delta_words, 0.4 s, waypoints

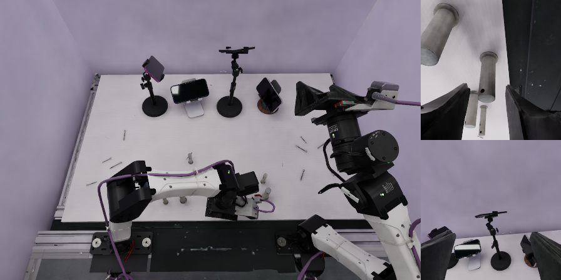R 246 464 423, -11 -28 96, 93 30 19, 87. L 6 900 283, 2 100 1, -14 1 -99, 42. Camera 960, 0 85 52, 100 0 0

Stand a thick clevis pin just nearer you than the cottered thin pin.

R tipaway 0 open 1 L left 1 down 8 tipleft 1 open 1
